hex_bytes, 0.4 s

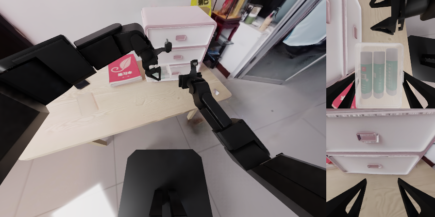R 138 374 439, -17 37 91, 98 -2 19, 74. L -26 309 389, 38 92 7, 17 0 -99, 90. Base. Camera 483, 1 87 50, 100 -1 0

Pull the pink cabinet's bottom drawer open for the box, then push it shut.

71D7059527AF7E58674047E37BB7337EE7F383C355800800800
